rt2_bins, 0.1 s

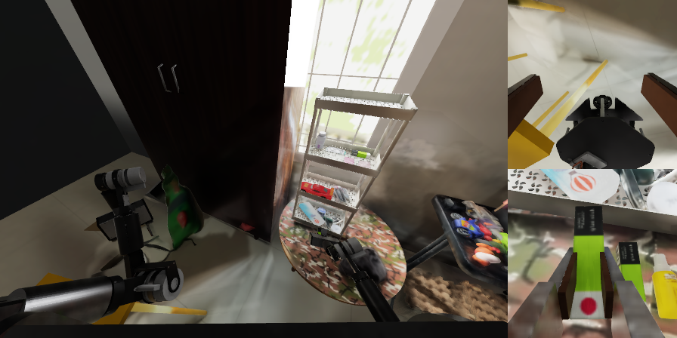R 627 -367 69, 67 -19 -72, -28 -96 0, 15. L 474 470 335, -10 1 -99, 66 -75 -8, 74. Base. Camera 131 0 966, 78 1 -63, 0 -100 -2

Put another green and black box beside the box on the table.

0 127 129 118 129 128 128 255 128 128 128 128 128 128 0 128 128 128
